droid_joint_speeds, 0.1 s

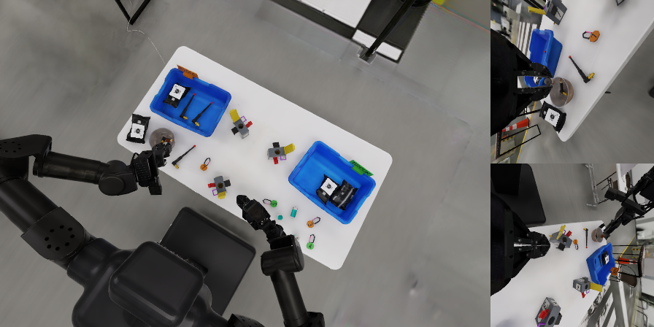R joints 0 -47 28 -134 -14 46 38, 309 -42 120, 19 70 -69, 96 -28 -2, 0. L joints -70 84 -116 -138 -73 25 -69, 333 350 119, 49 30 -82, -55 84 -2, 22. Camera 292 -82 1152, 15 9 -98, 52 -85 0

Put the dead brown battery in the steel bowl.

[0.00, 0.00, 0.00, 0.00, 0.00, 0.00, 0.00, 1.00, 0.08, 0.05, -0.07, 0.13, -0.20, 0.04, 0.14, 1.00]
